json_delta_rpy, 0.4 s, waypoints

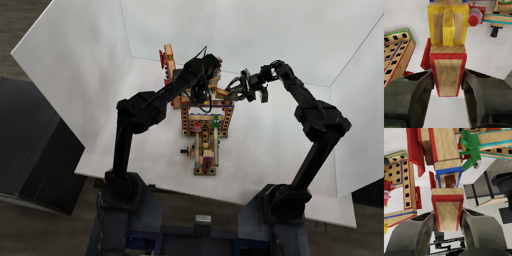R 387 -73 269, -14 80 -58, -98 -4 17, 31. L 372 61 239, -2 28 -96, -100 -4 1, 31. Camera -197 31 996, 50 3 -87, 7 -100 1

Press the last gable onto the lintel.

{"right": {"position": {"x": -0.6, "y": -1.4, "z": -2.9}, "rotation": {"roll": -0.1, "pitch": -1.1, "yaw": -0.4}, "grip": 0.00}, "left": {"position": {"x": -0.9, "y": 0.1, "z": -6.8}, "rotation": {"roll": 0.4, "pitch": 0.7, "yaw": -0.2}, "grip": 0.00}}
